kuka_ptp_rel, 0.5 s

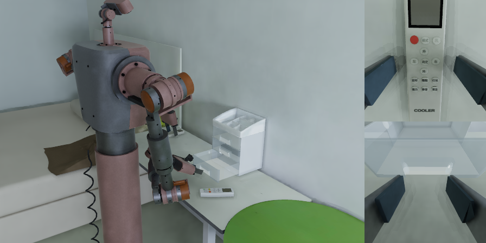R joints 103 -96 -149 -83 -46 68 70, 391 -41 41, 86 -3 -50, -3 -100 0, 52. L joints -114 -69 117 -78 -24 78 -20, 596 470 23, 25 -1 -97, -1 -100 0, 72. Camera -546 -1219 837, 55 76 -34, 81 -59 0

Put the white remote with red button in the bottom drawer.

R: GRIP(52.1)
L: PTP_REL {A1 0.29, A2 -0.06, A3 -0.27, A4 0.27, A5 -0.08, A6 -0.79, A7 0.38}
L: GRIP(8.8)
